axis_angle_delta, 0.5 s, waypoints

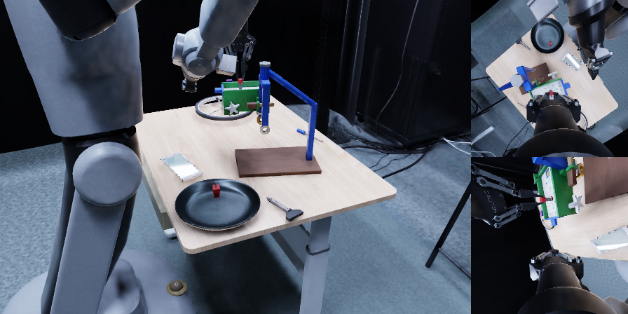R 267 184 232, 8 83 -56, -33 -50 -80, 0. L 411 134 249, 3 -1 -100, -79 62 -3, 13. Camera -24 -905 628, 33 81 -49, 93 -38 -1

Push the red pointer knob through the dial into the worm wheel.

right position: -0.1 0.0 0.0; rotation: -0.84 0.52 0.13 0.1
left position: 0.3 0.2 -0.2; rotation: 0.85 -0.42 -0.32 1.8; gripper: 0.0
